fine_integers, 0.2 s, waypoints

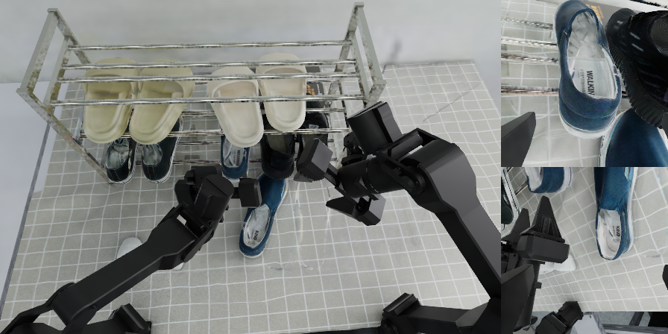R 230 -94 284, 21 52 -83, -39 -73 -56, 86. L 326 81 163, 83 -24 -51, -13 -96 23, 86. Camera -20 37 864, 47 -2 -88, -4 -100 0
23042,-9427,28364,-24828,5939,-1112,8585,32577,8128,16330,25187,-69,13812,8600

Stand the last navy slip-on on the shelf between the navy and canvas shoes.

23048,-9429,28374,-24818,5930,-1130,8600,32329,8162,15956,25300,-146,13703,8600
